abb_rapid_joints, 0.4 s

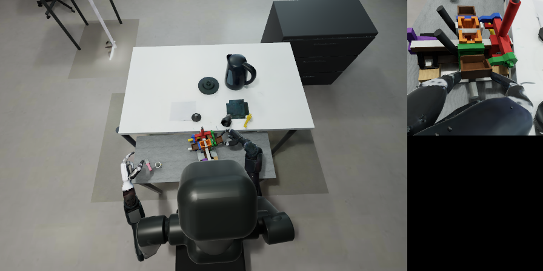R joints -25 -3 -13 -3 -38 12 56, 468 -83 50, -3 80 -60, 99 11 9, 38, tips -1 95 168, -4 155 182, -10 98 117, -31 99 119, -48 100 120. L joints 13 21 24 -17 -12 -8 -4, 330 376 161, 71 -70 2, 63 65 42, 53, tips -7 102 160, -6 177 167, 8 110 110, 33 113 109, 41 114 111. Camera 40 24 1092, 40 1 -92, -2 -100 -2
T_ROB_R: MoveAbsJ [-24.8,-2.9,-13.1,-2.9,-38.0,12.2,55.7], vmax, fine, tool0;
T_ROB_R: g_MoveTo 37.9;
T_ROB_R: Set_thumb [-0.9,95.1,168.2];
T_ROB_R: Set_index [-3.5,154.6,181.9];
T_ROB_R: Set_middle [-9.6,97.7,117.0];
T_ROB_R: Set_ring [-30.6,98.9,118.9];
T_ROB_R: Set_little [-47.8,100.4,120.4];
T_ROB_L: MoveAbsJ [13.0,21.2,24.0,-17.2,-12.4,-8.2,-3.8], vmax, fine, tool0;
T_ROB_L: g_MoveTo 52.8;
T_ROB_L: Set_thumb [-7.5,102.2,159.7];
T_ROB_L: Set_index [-6.3,177.4,167.2];
T_ROB_L: Set_middle [7.8,109.5,109.6];
T_ROB_L: Set_ring [32.7,112.7,109.3];
T_ROB_L: Set_little [41.3,114.3,110.9];

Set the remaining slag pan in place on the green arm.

T_ROB_R: MoveAbsJ [-24.7,-2.3,-12.8,-2.9,-38.3,12.3,55.3], vmax, fine, tool0;
T_ROB_R: g_MoveTo 0.0;
T_ROB_R: Set_thumb [-0.9,95.0,168.2];
T_ROB_L: MoveAbsJ [12.6,20.2,25.1,-17.2,-12.0,-7.9,-5.2], vmax, fine, tool0;
T_ROB_L: g_MoveTo 49.8;
T_ROB_L: Set_thumb [-7.5,102.1,159.7];
T_ROB_L: Set_index [-6.3,177.5,167.2];
